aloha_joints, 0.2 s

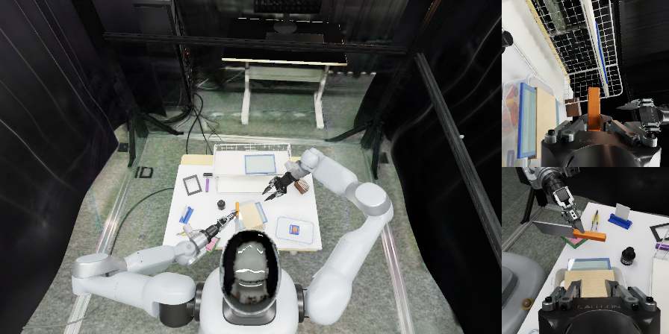R joints 44 55 -97 70 64 11 -67, 503 -68 224, -22 65 -73, 95 31 0, 35. L joints 16 -22 64 -115 -136 -18 22, 435 68 181, 70 -70 -15, -5 -25 97, 18. Camera -140 5 1406, 57 0 -82, 1 -100 1
[0.279, -0.377, 1.118, -2.010, -2.366, -0.306, 0.392, 0.18, 0.767, 0.954, -1.688, 1.230, 1.122, 0.188, -1.173, 0.35]

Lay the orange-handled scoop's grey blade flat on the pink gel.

[0.220, -0.320, 1.136, -2.040, -2.237, -0.270, 0.263, 0.04, 0.767, 0.954, -1.689, 1.230, 1.122, 0.187, -1.173, 0.35]
